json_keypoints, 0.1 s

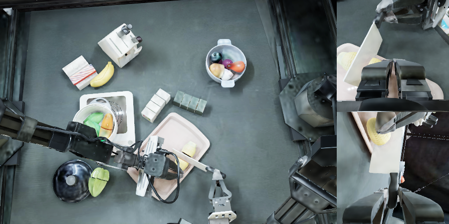R -171 -154 66, 97 2 -23, 23 12 97, 15. L -158 -60 37, -26 -82 -51, -95 30 0, 0. Camera -213 -29 798, 29 -2 -96, -8 -100 -1
{"right": {"points": [-287.2, -155.5, 93.9, -174.5, -155.7, 49.3, -166.5, -151.6, 82.8]}, "left": {"points": [-127.1, 38.4, 97.7, -167.8, -57.3, 36.9, -148.7, -63.3, 37.0]}}

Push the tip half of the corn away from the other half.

{"right": {"points": [-283.0, -161.7, 105.2, -171.8, -158.5, 59.1, -165.8, -156.9, 78.1]}, "left": {"points": [-124.6, 37.7, 92.2, -163.9, -58.1, 30.9, -144.8, -64.0, 31.0]}}
